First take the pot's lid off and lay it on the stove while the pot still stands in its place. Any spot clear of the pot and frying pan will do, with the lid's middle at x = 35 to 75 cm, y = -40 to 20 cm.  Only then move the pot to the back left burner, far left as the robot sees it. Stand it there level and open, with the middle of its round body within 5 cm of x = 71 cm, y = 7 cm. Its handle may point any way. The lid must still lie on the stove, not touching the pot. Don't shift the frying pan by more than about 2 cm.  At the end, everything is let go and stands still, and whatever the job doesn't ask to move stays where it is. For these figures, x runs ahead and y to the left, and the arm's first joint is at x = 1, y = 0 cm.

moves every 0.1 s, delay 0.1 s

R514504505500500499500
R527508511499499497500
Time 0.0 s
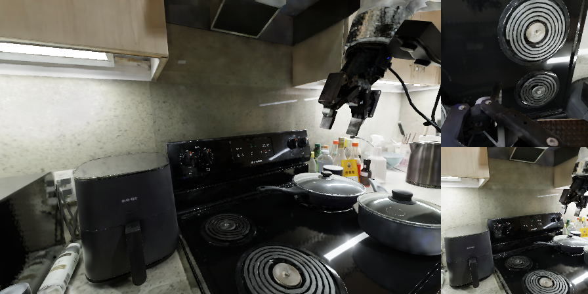C509 R561513345473596507412478458088e638445236

R530508512499499497500
R538511513499498495500
R543512513499497494500
R547513514499497493500
R539510511499497494500
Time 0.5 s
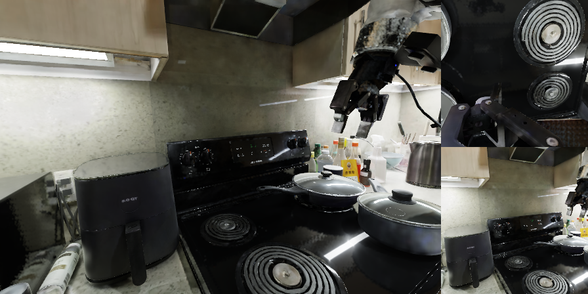C509 R573516351477597507411482458088e637445237

R539510511499497494500
R541511512498496493500
R546512514498496492500
R538509512498497493500
R539508513498497493500
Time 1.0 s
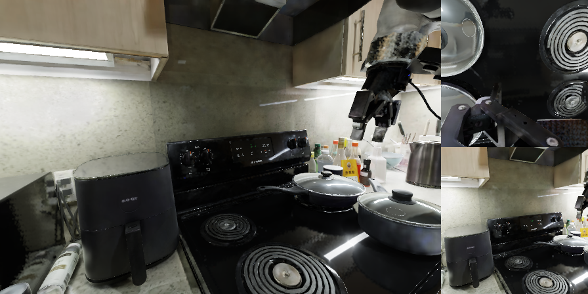C509 R588521356483598505411487457088e636444239

R541507514498496493500
R546508517498496492500
R539506514498497493500
R540506515498497493500
R541507515498497493500
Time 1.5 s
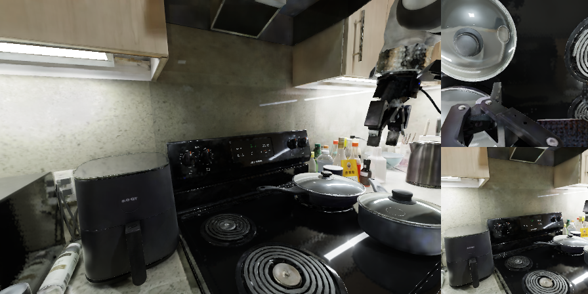C509 R600525361489599504411492455088e635443242

R546508517498496492500
R539506514498497494500
R538510515498497494500
R536513514498497494500
R535515515498497494500
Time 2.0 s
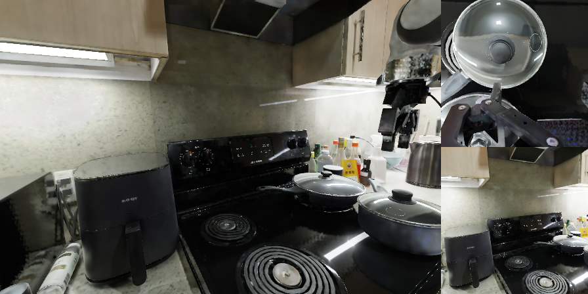C509 R613529365495600502412497453088e633442247

R531515515499497495500
R523510514500498496500
R517511512501498497500
R513510510502498498500
R511511509502498498500
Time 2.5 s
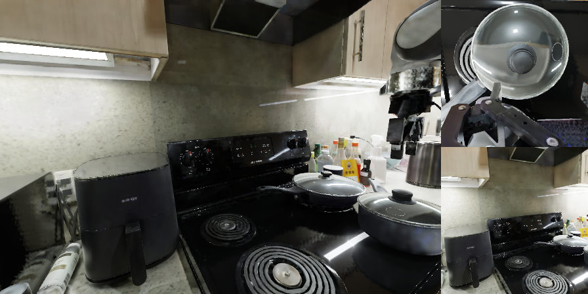C509 R620535368499600500412499453088e632441251

R510511507
R510511505
R509511504
R509511503
R509511503
